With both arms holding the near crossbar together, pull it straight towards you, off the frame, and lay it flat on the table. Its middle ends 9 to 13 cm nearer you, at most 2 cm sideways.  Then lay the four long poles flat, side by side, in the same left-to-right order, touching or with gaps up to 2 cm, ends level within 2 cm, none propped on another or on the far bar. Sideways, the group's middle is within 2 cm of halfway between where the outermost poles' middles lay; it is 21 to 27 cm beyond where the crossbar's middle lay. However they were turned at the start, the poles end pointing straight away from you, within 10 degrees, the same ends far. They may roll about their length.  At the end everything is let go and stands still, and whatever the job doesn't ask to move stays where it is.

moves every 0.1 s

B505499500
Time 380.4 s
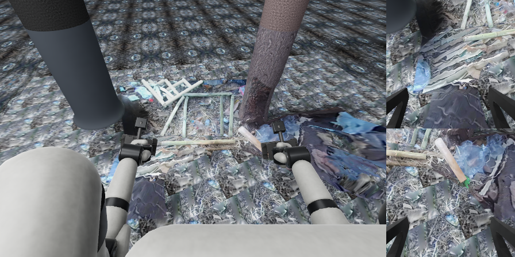C545 R585660378515569571597478502089e573603264 L441656379485566574598521501089e453603263

B510498502
B514497503
B518496503
B519495502
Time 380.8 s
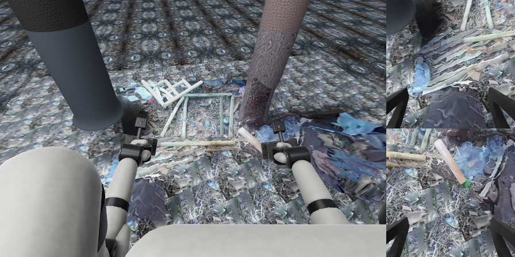C545 R585660378515569571597478502089e573603263 L441656379485566574598521501089e453603262

B519495502
B519495503
B519495503
B519495504
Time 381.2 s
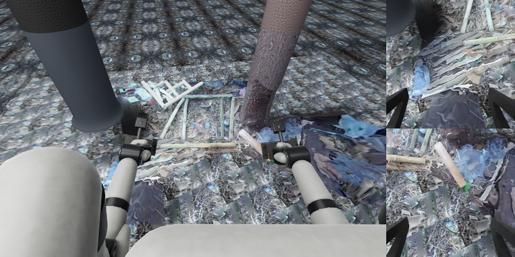C545 R585660378515569571597478502089e573603263 L441656379485566574598521501089e453603262

B519495504
B519495504
B519495503
B519495503
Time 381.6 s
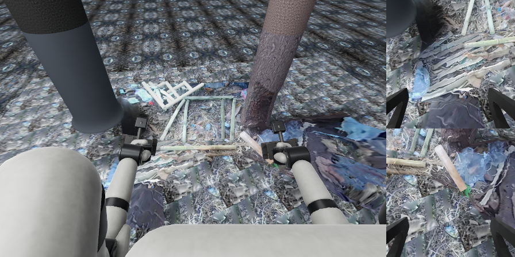C545 R585660378515569571597478502089e573603263 L441656379485566574598521501089e453603262

B519495503
B519495503
B519495503
B519495504
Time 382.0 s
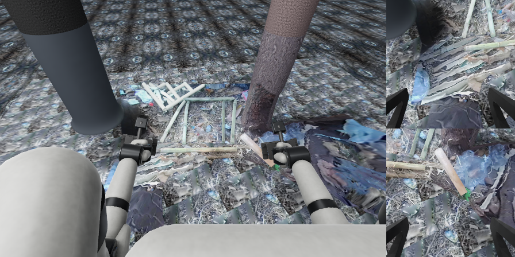C545 R585660378515569571597478502089e573603263 L441656379485566574598521501089e453603262

B519495504
B519495504
B519495503
B519495503
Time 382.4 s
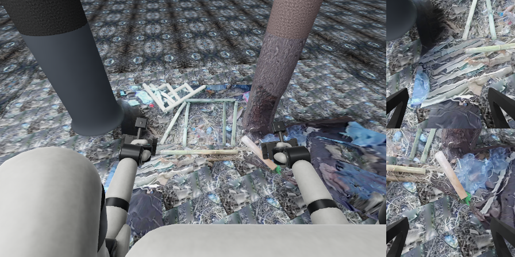C545 R585660378515569571597478502089e573603263 L441656379485566574598521501089e453603262

B519495503
B519495503
B519495503
B519495504
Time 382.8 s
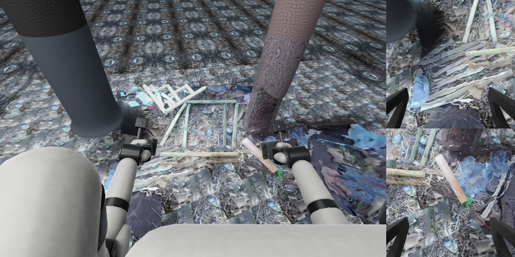C545 R585660378515569571597478502089e573603263 L441656379485566574598521501089e453603262

B519495504
B519495503
B519495503
B519495503
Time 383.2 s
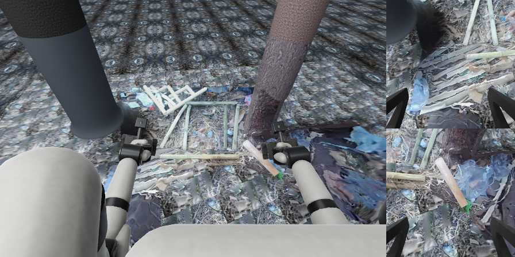C545 R585660378515569571597478502089e573603263 L441656379485566574598521501089e453603262

B519495503
B519495503
B519494504
B519494504
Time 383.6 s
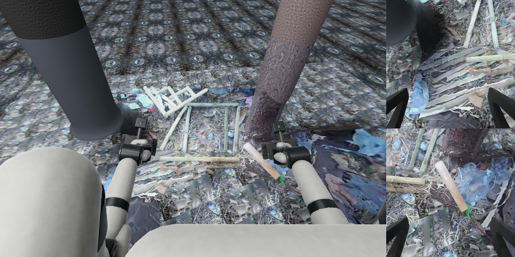C545 R585660378515569571597478502089e573603263 L441656379485566574598521501089e453603262

B519495503
B519495503
B519495503
B519495503
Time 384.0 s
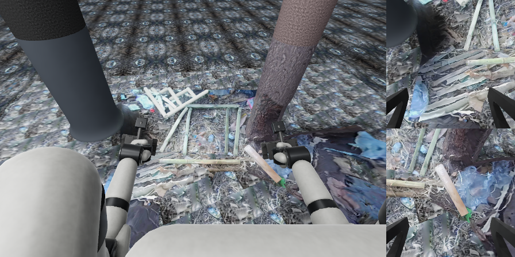C545 R585660378515569571597478502089e573603263 L441656379485566574598521501089e453603262

B519495504
B519495504
B519495503
B519495503
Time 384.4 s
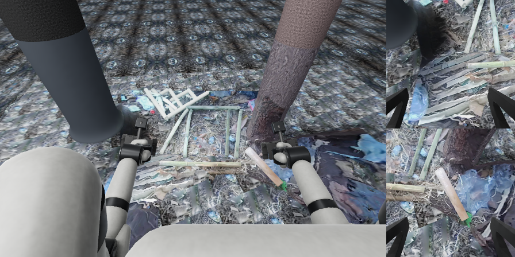C545 R585660378515569571597478502089e573603263 L441656379485566574598521501089e453603262

B519495503
B519495503
B519495504
B519495504
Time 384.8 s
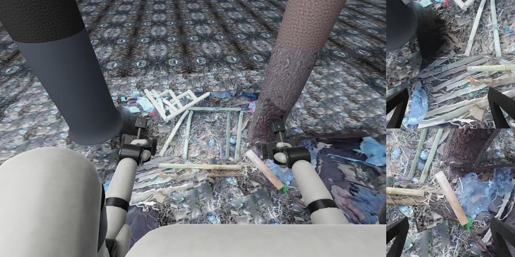C545 R585660378515569571597478502089e573603263 L441656379485566574598521501089e453603262

B519495504
B519495503
B519495503
B519495503
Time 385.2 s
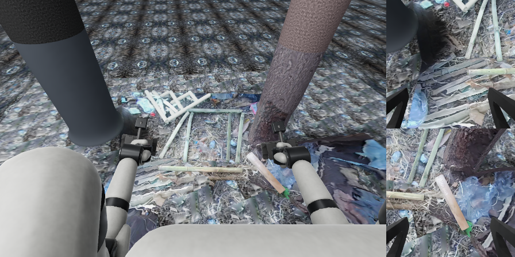C545 R585660378515569571597478502089e573603263 L441656379485566574598521501089e453603262

B519495503
B519495503
B519495503
B519495504
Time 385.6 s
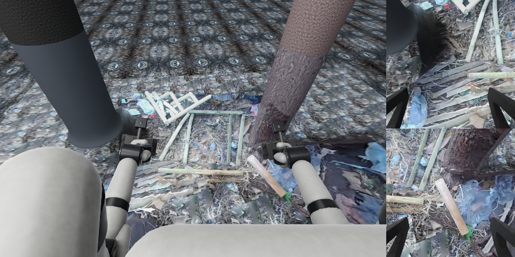C545 R585660378515569571597478502089e573603263 L441656379485566574598521501089e453603262

B519495504
B519494504
B519494503
B519494503
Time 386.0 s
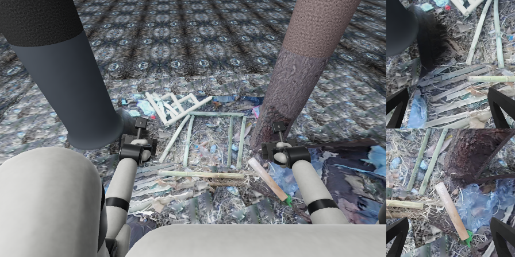C545 R585660378515569571597478502089e573603263 L441656379485566574598521501089e453603262

B519495503
B519495503
B519495504
B519495504
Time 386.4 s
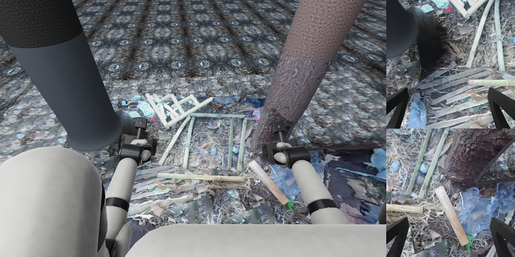C545 R585660378515569571597478502089e573603263 L441656379485566574598521501089e453603262

B519495503
B518495503
B518495503
B518495503
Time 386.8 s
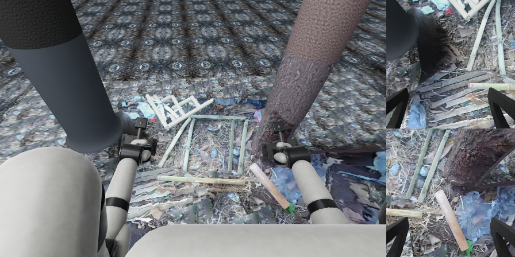C545 R585660378515569571597478502089e573603263 L441656379485566574598521501089e453603262

B519495503
B519495504
B519495504
B519495504
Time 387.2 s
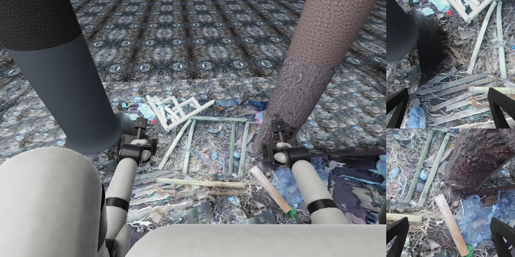C545 R585660378515569571597478502089e573603263 L441656379485566574598521501089e453603262

B519495503
B519495503
B519495503
B519495503
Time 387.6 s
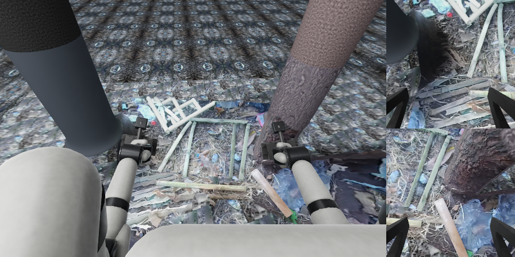C545 R585660378515569571597478502089e573603263 L441656379485566574598521501089e453603262

B519495503
B519495503
B519495503
B519494504
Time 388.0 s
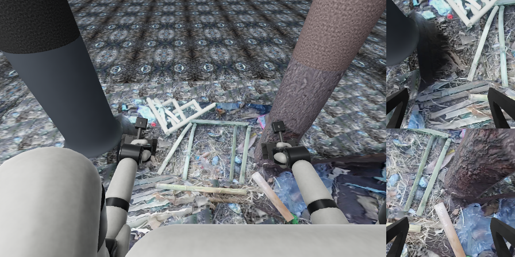C545 R585660378515569571597478502089e573603263 L441656379485566574598521501089e453603262

B519494504
B519494503
B519495503
B519495503
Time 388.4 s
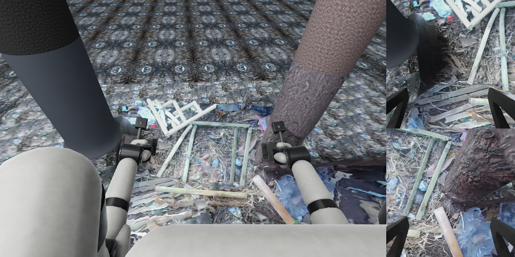C545 R585660378515569571597478502089e573603263 L441656379485566574598521501089e453603262

B519495503
B519495504
B519495504
B519495504
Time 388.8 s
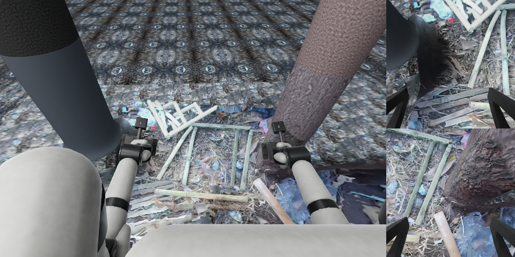C545 R585660378515569571597478502089e573603263 L441656379485566574598521501089e453603262

B519495503
B519495503
B519495503
B519495503
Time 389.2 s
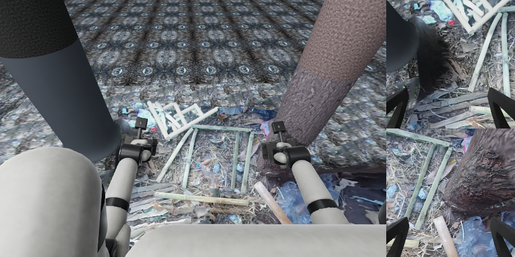C545 R585660378515569571597478502089e573603263 L441656379485566574598521501089e453603262

B519495503
B518495503
B518495504
B518495504
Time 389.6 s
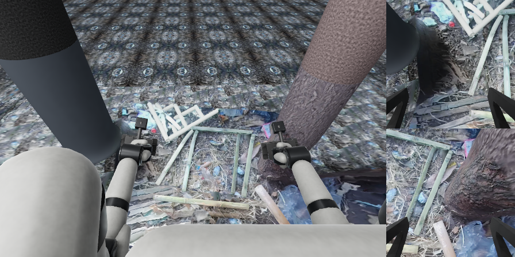C545 R585660378515569571597478502089e573603263 L441656379485566574598521501089e453603262

B519494503
B519494503
B519494503
B519495503
